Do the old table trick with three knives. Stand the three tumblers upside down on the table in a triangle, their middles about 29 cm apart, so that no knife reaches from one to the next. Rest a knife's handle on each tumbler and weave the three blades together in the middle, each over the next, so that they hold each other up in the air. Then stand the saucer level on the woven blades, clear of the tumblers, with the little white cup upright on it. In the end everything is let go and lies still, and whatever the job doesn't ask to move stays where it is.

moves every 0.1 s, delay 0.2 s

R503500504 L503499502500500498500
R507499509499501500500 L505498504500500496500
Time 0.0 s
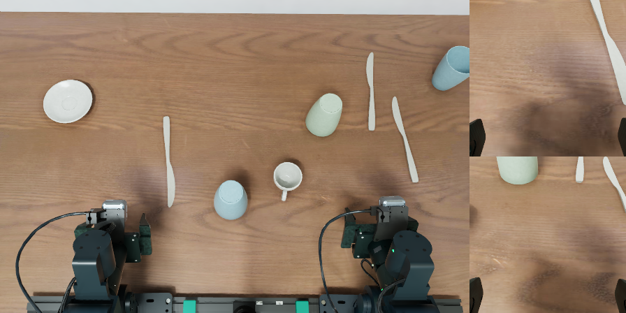C570 R570699292503556583600495500092 L443704290496563578600504501092

R514499519498503500500 L512496510500501490500
R518500527496503501500 L518493515501501485500
R512501520496501501500 L518494511500502486500
R512499521496500501500 L521493512500502484500
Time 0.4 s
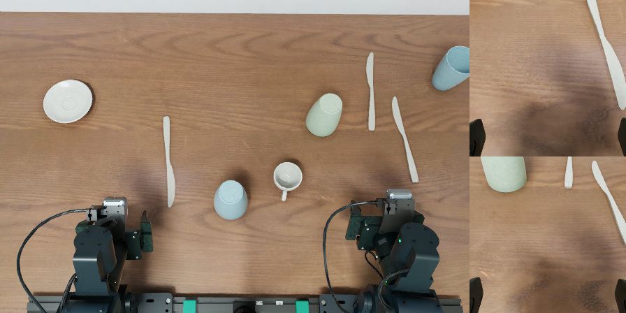C570 R575698297507556582600495495092 L444703292499563578600501501092

R516488529500500501500 L523489516501502482500
R519487531500502501500 L524488516501502481500
R520487533499502501500 L526487515500502480500
R522485536500502501500 L528483518501503478500
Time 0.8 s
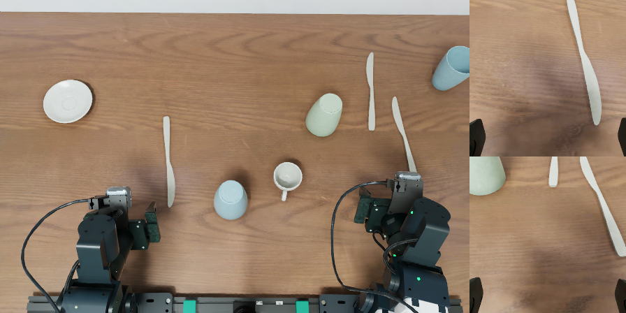C570 R582700305510563577599496490092 L450703296510563577599486500092

R522484535501503501500 L526482517501503479500
R523485535501503500500 L527480518501503479500
R524485537501504500500 L528476520502503478500
R524483537502504500500 L527476520502503479500
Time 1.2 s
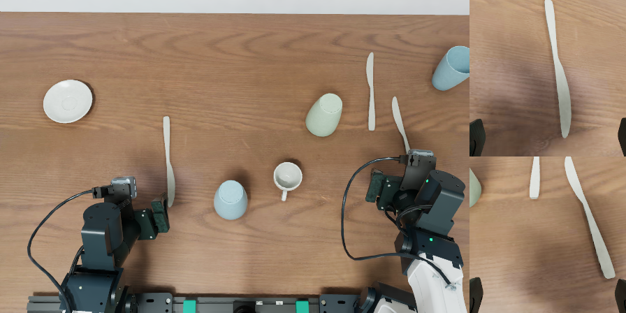C570 R588700314513567573599497486092 L456703301522562576595469498092

R526484537502505500500 L528476519502503479500
R528484538502506500500 L529474521502503478500
R527485536501506500500 L527474520501503479500
R529485536501507500500 L527475520501503479500
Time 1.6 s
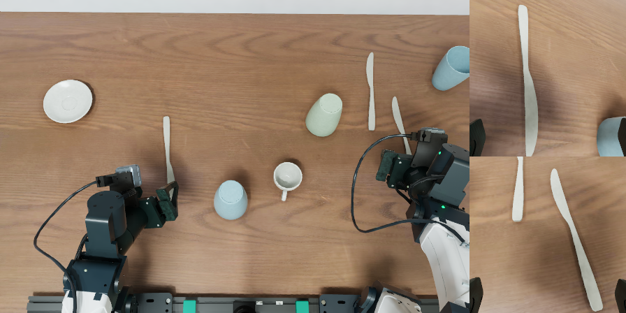C570 R594699324514569571598498483092 L462701306532557575589454497092

R531486537501508500500 L529474521501503478500
R530489533500508501500 L527475519501503480500
R530490533499508501500 L527476519500503479500
R531489535499508501500 L528474521500503478500
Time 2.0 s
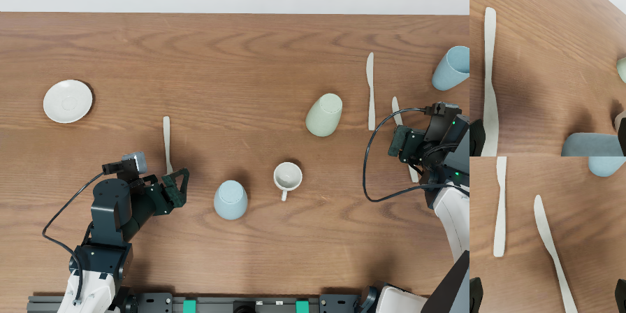C570 R603697336517570569598498478092 L469698312545551574578437497092

R530488534500508501500 L527476520499503479500
R531489533500509501500 L527477519499504479500
R532490534500509501500 L528476520499504479500
R531491532500509500500 L526477519499504480500
